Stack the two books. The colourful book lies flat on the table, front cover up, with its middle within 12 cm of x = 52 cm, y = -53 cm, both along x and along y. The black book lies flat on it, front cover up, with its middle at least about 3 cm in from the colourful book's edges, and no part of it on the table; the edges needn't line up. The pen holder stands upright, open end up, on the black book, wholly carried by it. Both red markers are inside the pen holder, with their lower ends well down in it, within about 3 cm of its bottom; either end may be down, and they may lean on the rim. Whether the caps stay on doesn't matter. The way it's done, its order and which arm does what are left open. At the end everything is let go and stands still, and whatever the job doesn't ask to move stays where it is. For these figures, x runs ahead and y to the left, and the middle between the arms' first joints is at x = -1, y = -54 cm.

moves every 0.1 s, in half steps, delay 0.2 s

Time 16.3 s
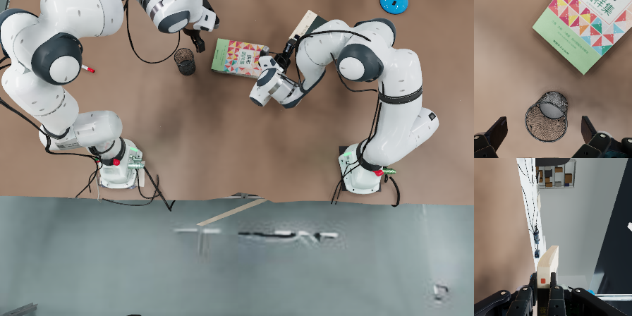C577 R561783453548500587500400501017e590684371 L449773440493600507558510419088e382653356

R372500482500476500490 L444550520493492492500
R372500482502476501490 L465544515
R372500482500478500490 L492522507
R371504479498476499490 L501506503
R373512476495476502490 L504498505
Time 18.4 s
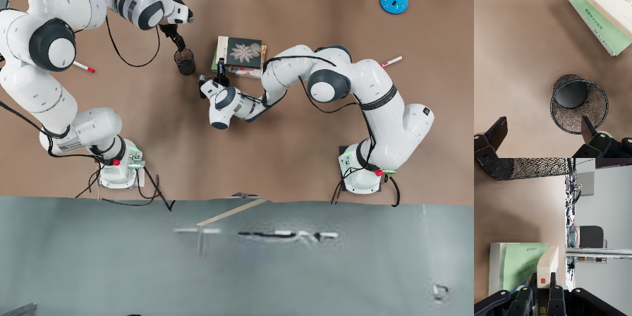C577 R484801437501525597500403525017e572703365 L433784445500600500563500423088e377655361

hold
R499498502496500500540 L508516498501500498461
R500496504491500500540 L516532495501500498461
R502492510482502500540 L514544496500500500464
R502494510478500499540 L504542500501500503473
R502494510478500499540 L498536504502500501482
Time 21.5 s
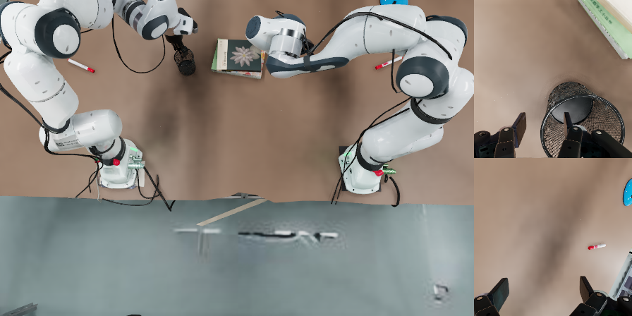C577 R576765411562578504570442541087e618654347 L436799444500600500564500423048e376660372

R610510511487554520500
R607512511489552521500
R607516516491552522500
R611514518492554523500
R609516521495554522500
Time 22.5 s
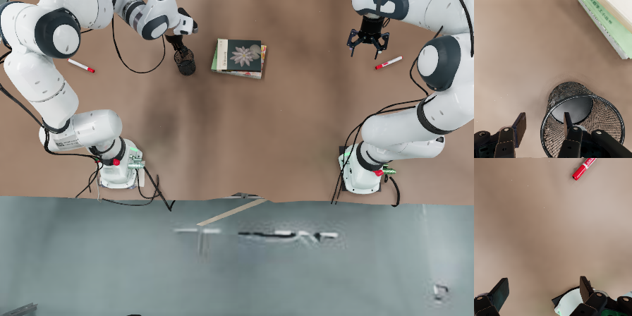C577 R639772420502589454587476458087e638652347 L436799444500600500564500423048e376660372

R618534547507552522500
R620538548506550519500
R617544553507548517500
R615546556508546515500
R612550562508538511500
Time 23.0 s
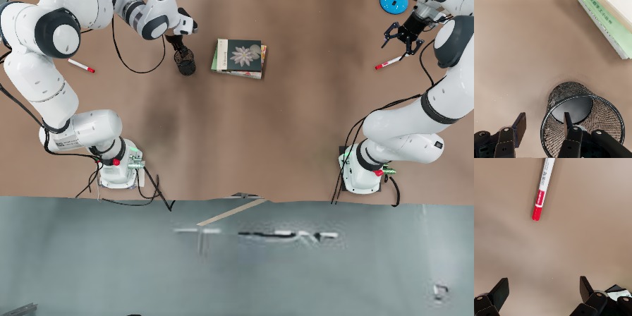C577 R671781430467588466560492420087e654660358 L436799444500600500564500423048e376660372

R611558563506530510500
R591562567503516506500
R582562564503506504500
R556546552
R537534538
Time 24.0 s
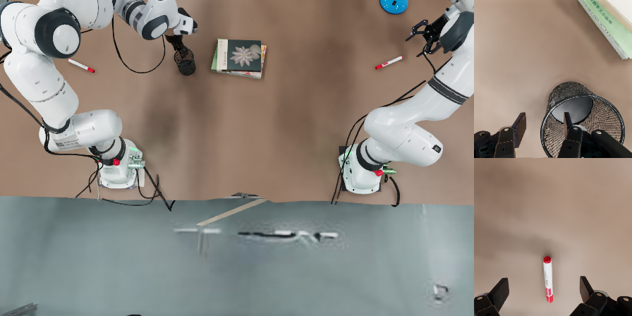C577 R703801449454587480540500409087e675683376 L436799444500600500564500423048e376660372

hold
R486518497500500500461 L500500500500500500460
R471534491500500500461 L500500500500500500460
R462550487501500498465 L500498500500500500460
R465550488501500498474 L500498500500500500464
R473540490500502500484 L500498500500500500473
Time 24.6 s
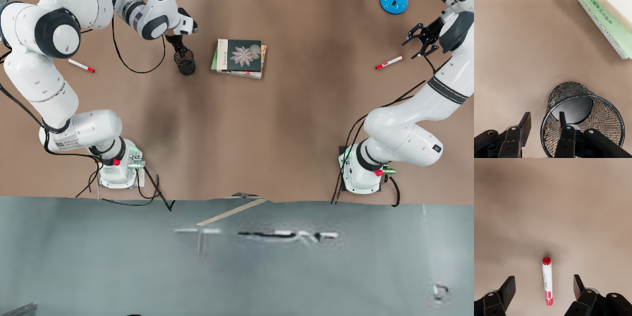C577 R698808446455587479541499409059e674683377 L436798444500600500564500423023e376660372

R479536493502502501494 L500498500498500499482
R490520497 L500474500498500499491
R496506500 L500450500498500499494
R501496503 L498424499500500500494
R499500502 L501418498500500500494
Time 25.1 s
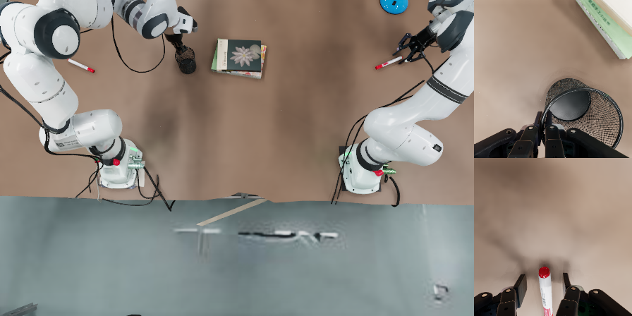C577 R694814445454587480540500408047e673684377 L436794445500600500564500423006e376659369

L501452498
L500486500
L501508498
L501504503
hold
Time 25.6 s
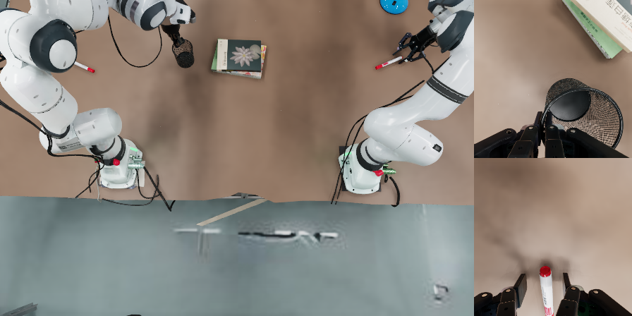C577 R694814445454587480540500408047e673683377 L436784444500600499564499423006e377654361

hold
hold
hold
R500500500500500500460 L525486504
R500498500500500500460 L552474509
R500498500500500500460 L589466516
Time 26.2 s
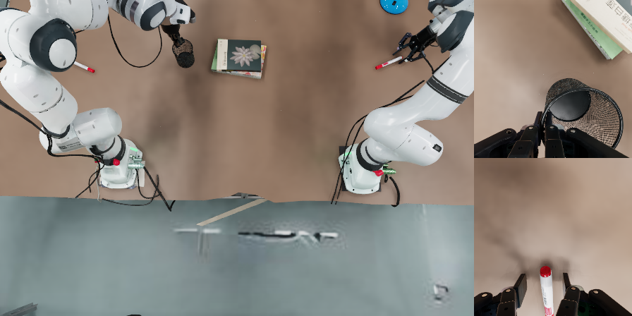C577 R694814445454587480540500408039e673683377 L439782445501600500564500423006e378656364

R500498500500500500466 L604470521499502502494
R501498498500500500476 L616478525
R501498498498500499485 L617482526499502502494
R501472498498500499486 L622492526
R500446500500500500486 L623498529499502502494
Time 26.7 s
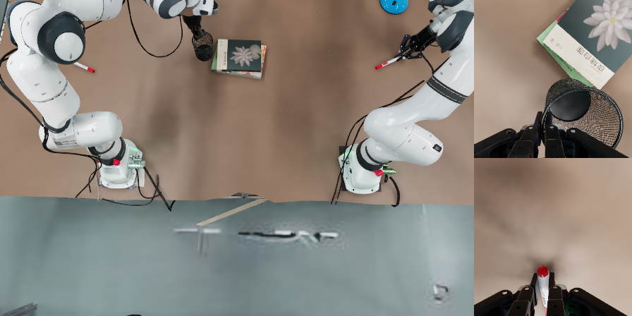C577 R694814445454587480540500408014e673682377 L464775449501600500562500422006e384663373

R500422500 L618516529
R499422497 L612524528
R499458497 L585538520
R498490499 L560546516
R499510497 L524542510
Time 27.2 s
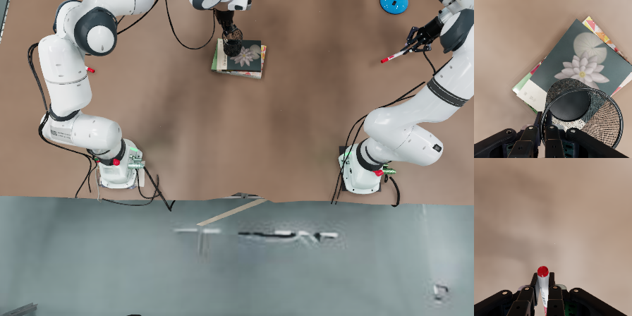C577 R694798445454587480540500408014e671677373 L494779455500600500561500421006e397678386

R502506501 L509534505
L502524501
L503524499
L503518499
L502508501
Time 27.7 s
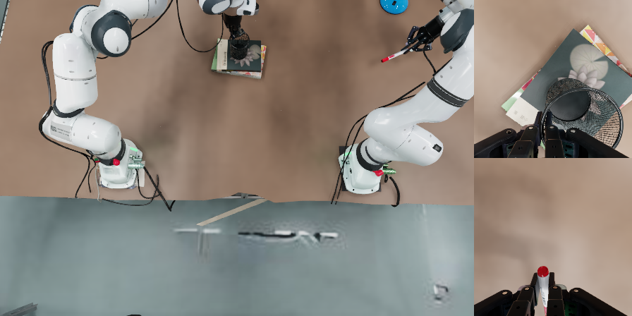C577 R694799445454587480540500408014e671677373 L497787456500600500561500421006e403685390

hold
hold
hold
hold
hold
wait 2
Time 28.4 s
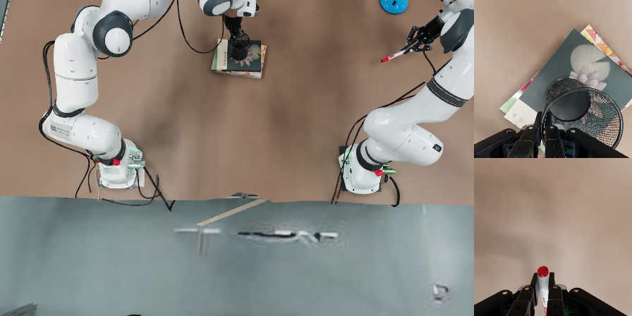C577 R694799445454587480540500408014e670676372 L498788456500600500561500421006e403685390

R481480481501496498490 L498500499500502500538
R461460463500492496490 L498500499500502500538
R429434446507476488490 L498500499500500500536
R412426444512462481490 L500498500500500500527
R397430447514454478490 L500474500500500500519
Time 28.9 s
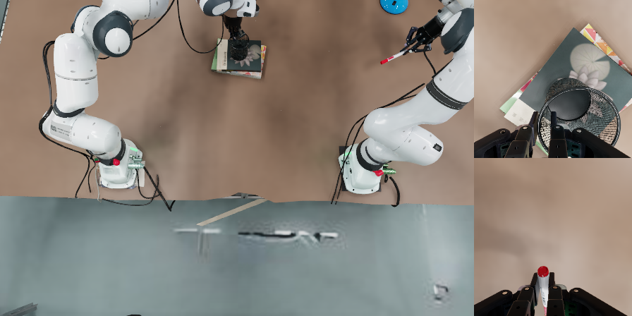C577 R687791439459588477548500412014e663668365 L497788456500600500561500421025e403685389

R396436456516452479490 L501452498500500500510
R401446470519450481490 L474422498
R403450474523450483490 L447412497497498501500
R407454480524450485490 L401428495494484503500
R406456484525450486490 L378450492490474506500
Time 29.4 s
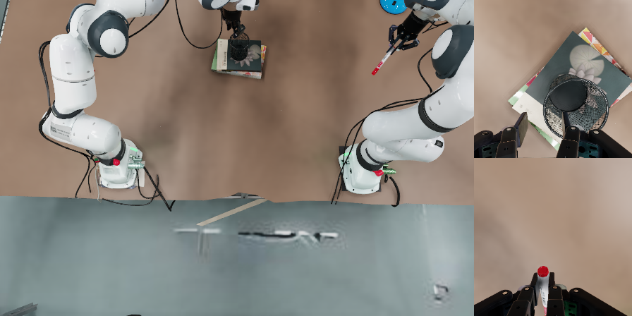C577 R657773429489598482585500448014e641651339 L490772457499600500564501423044e398677385

R409462492526450489490 L366474488488468510500
R408464494527450492490 L368478489488466510500
R409466497525450495490 L370482490485462510500
R408466499526450498490 L370486490485460508500
R407468501527450501490 L367494491483460507500
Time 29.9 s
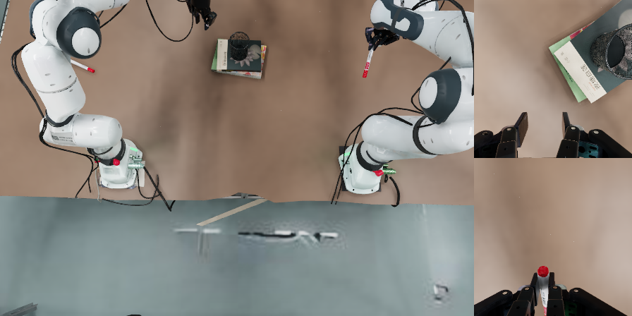C577 R635763427501600501599499489014e631648317 L458765455492599489583501444044e386665377

R409470501528450503490 L368498489483458507500
R405472504528448508490 L371500488481454506500
R403474508527448510490 L371500491480454503500
R402474509525450513490 L369504492481454501500
R402474509524450515490 L370506492481452501500
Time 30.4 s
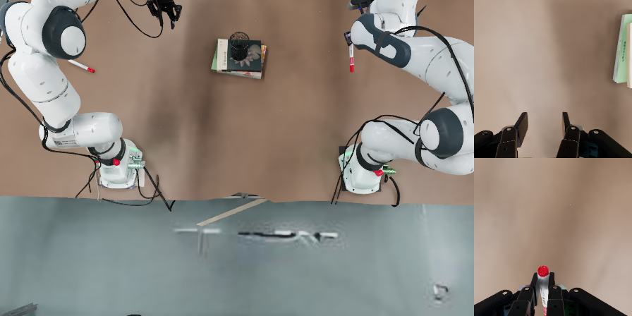C577 R609754428491597524593499537014e632650303 L422764453495595469599500483044e377660371

R399474512522450518490 L373510492482452500500
R398476514520450517490 L373512492484452496500
R389478518518448521490 L372516493485452494500
R385478521517448523490 L373518492487452495500
R379480524514448525490 L376520495493454496500
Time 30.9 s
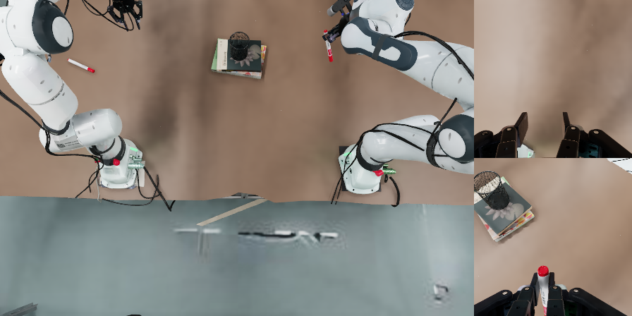C577 R582748431464588532565499576014e639650306 L385767451513589456596500529044e366660371

R373480526514450525490 L378524496497454496500
R365484533509452525490 L376528495499454497500
R361486535507456524490 L376530495499458497500
R372492536503472515490 L378536499500460500500
R382496535502486510490 L377540501500460500500
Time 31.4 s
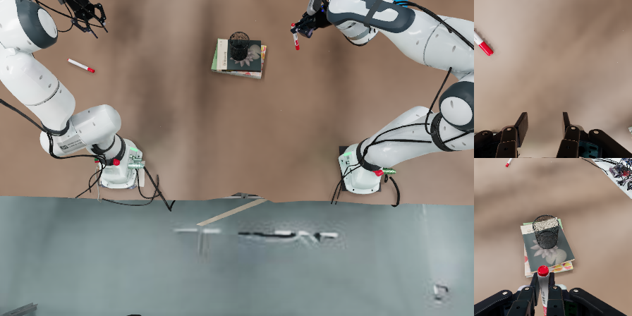C577 R548743436434574516524500597014e637648325 L351773449534587463574500567044e355662371

R414502522 L377544501501464498500
R440500520 L377548501501466498500
R479500514 L382556501500470500500
R491498504 L385562500500474500500
L400566501501486498500
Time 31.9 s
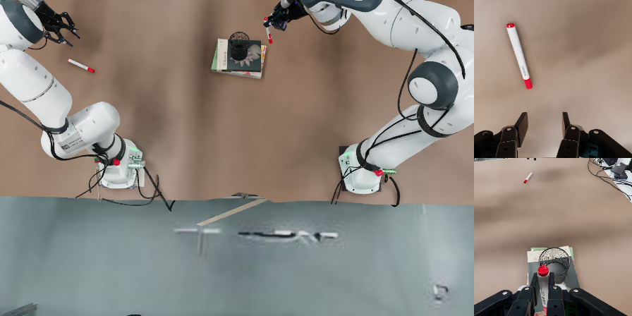C577 R528743442430571512518500598014e625650338 L317785448544587476547500588044e342669374

L410568502
L442554503
L460540504
L486516501
L495504502
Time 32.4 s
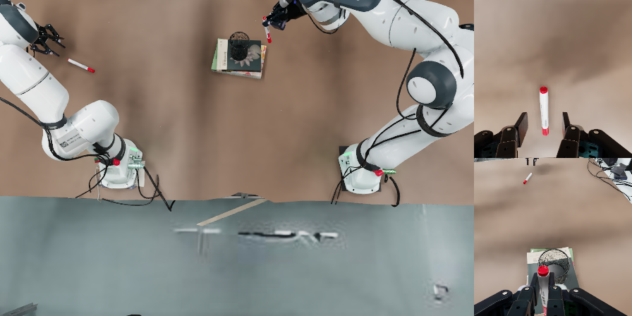C577 R528743442430571512518500598014e624651338 L297801447546587480541500591044e332680380

hold
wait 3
R476500503 L510518494
R451500508 L520534488500504500500
R407500518 L525552486
R383504524 L524552488
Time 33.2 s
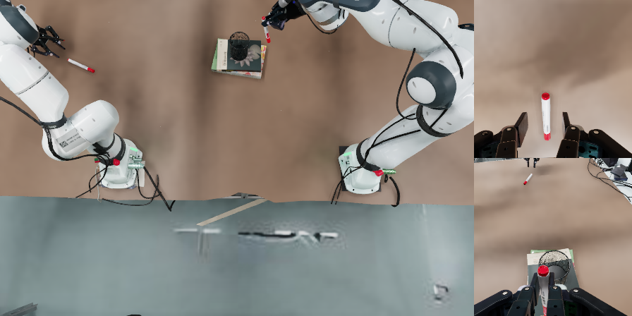C577 R523743442430570512518500598014e621652340 L298804446546586479543500591044e331682381

R380518525 L521544491
R392536524 L517536493
R443562517 L510518498
R482578509 L504506502
R511584501
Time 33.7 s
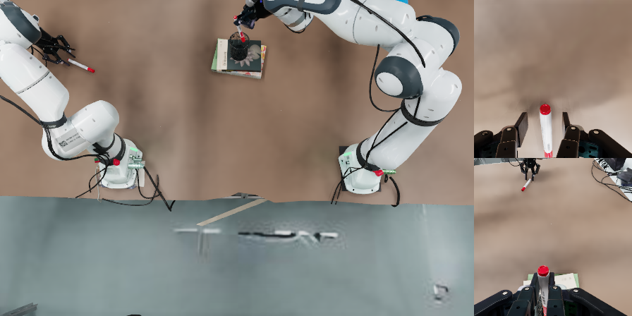C577 R497750446430571512518500598014e607659350 L303814443545586478543500590044e331683382

R506578501
R499564502
R497552501
R496536503
R496534503
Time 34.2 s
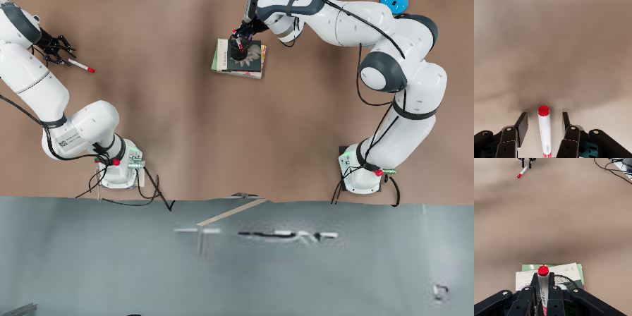C577 R499770446431571512518501598014e602665357 L303814444545587479543500590044e331683382

R498522504
R496506503
R497494501
hold
hold
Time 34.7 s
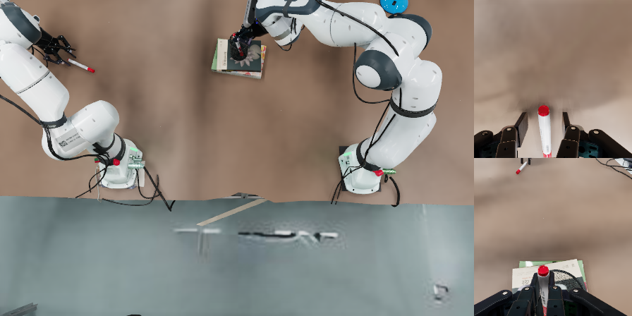C577 R499774446430571513518500598014e600667359 L303814444545586479543500590044e331683382

hold
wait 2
R499502502500502500525 L500500500500500500460
R499502502500502500525 L500500500500500500460
R500504500501500498525 L500498500500500500460
R500502500500500500516 L500498500500500500468
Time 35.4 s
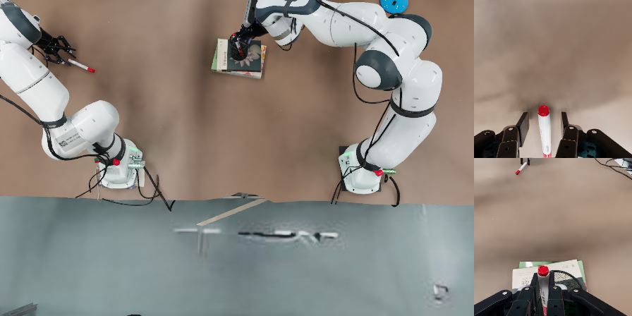C577 R499774446430571513519500598023e601666358 L303814444545587479543500590032e331683382

R514486499500500500507 L500498500500500500477
R530468495 L500498500500500500486
R558444488 L501472498500500500487
R575436483 L501448498500500500487
R597438479 L501424498
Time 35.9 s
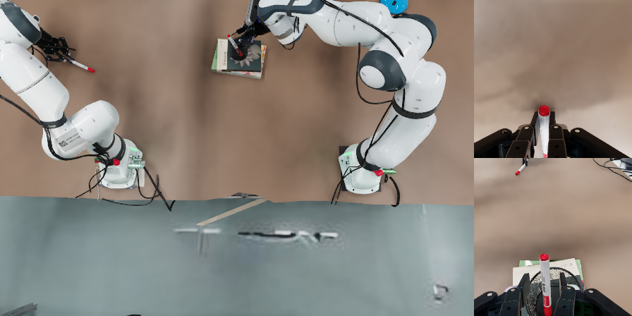C577 R504768446430571513519500598039e605662354 L303813444545587479543500590014e332681381

R606442475 L501422498
R616450473 L501458498
R616454473 L501490498
R603464476 L501510498
R589468477 L497506501
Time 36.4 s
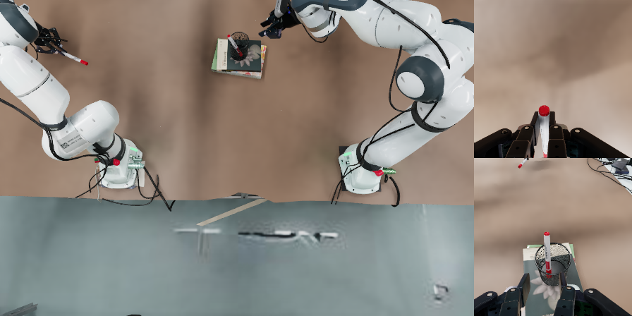C577 R531753441430571513519500598039e622652341 L304798444546586479543499590013e335675377

R563476484 L497498501
R548484487
R522494493
R506500497
hold
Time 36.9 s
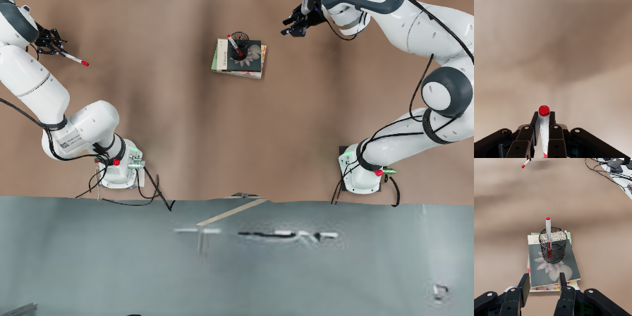C577 R547747438430571513519500598039e632649331 L303799444545587479543500590013e335675377

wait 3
L524476501499504502490
L548454503501508503490
L585426506506526510490
L600422503511540517490
L611430504514548521490
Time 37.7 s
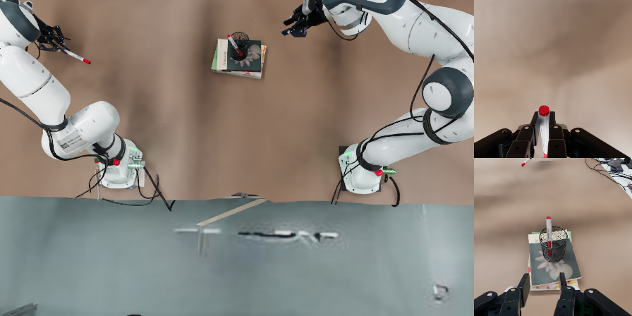C577 R547747438430571513518500598039e632649331 L312790445541588476551499586014e342669373

L608440501517552520490
L598450502518552517490
L596452503522552514490
L594458502523552512490
L589462502524552510490
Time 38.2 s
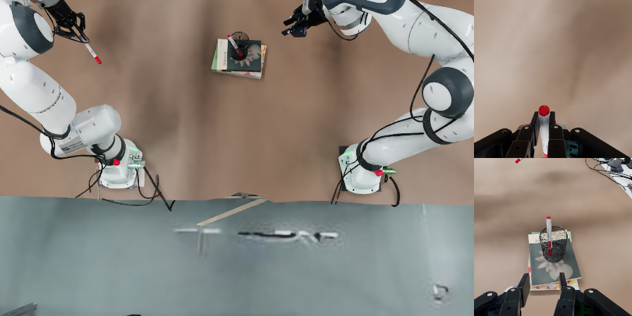C577 R547747438430571513518500598039e632649331 L341773447514597478586500551014e361655358

L588466504523552508490
L586466505524552506490
L587468503526552502490
L587470503525552500490
L588472504524550497490
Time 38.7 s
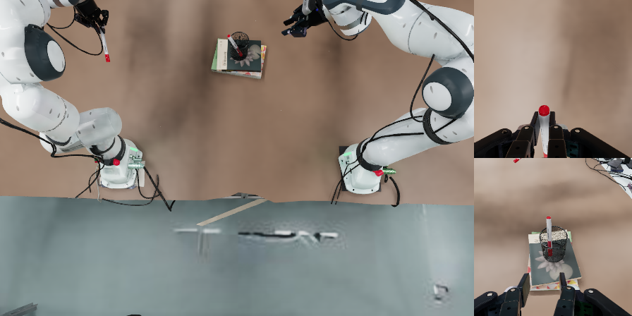C577 R547747438430571513518500598039e632649331 L365763449500600497600500503014e373649341

L589472507525550495490
L590474505525552491490
L588476504524554488490
L589476507521552486490
L591476508520552483490
